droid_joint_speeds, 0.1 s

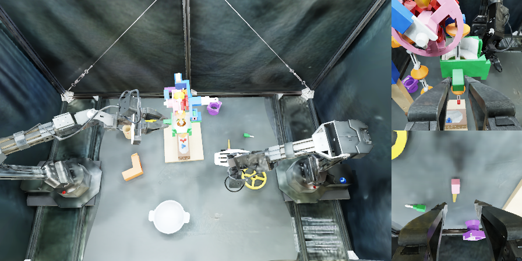R joints -1 1 38 -32 55 -71, 100 -173 63, 44 0 -90, 0 100 0, 35. L joints 29 -26 37 105 -25 -99, 118 74 323, 6 -96 -26, -100 -6 0, 15. Camera -251 -6 1043, 43 -2 -90, -2 -100 2

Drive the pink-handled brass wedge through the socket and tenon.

[-0.03, 0.02, 0.01, 0.00, -0.04, 0.00, 0.44, 0.00, 0.00, 0.00, 0.00, 0.00, 0.00, 1.00]
